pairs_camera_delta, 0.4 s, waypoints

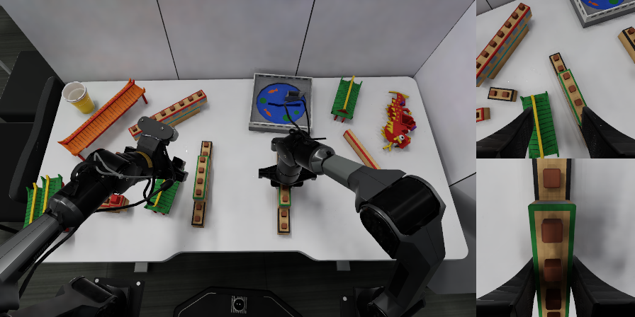R 126 70 847, 3 44 90, 100 3 -5, 31. L -156 5 716, 24 -7 97, 90 39 -19, 51. Camera 852, -2 -42 -91

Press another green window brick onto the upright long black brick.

R: position x=-1 y=-13 z=-8 rotation rx=+0.7 ry=+0.3 rz=+1.7 grip=-31 | L: position x=+0 y=+0 z=+0 grip=+1
